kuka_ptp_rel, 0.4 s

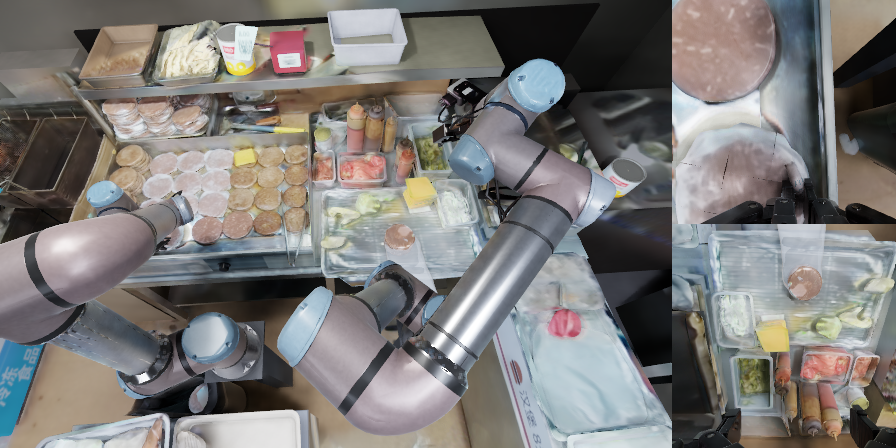R joints 46 -126 110 -95 -70 -42, 376 -336 420, 48 1 -88, -2 100 -1, 88. L joints 110 -82 131 -138 -90 -65, 344 547 28, 0 -1 -100, -100 7 0, 10. Camera -175 -19 1025, 49 -2 -87, -6 -100 -2

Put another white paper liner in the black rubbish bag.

L: PTP_REL {A1 1.64, A2 -10.19, A3 -1.06, A4 11.33, A5 0.06, A6 6.67}
L: GRIP(0.0)
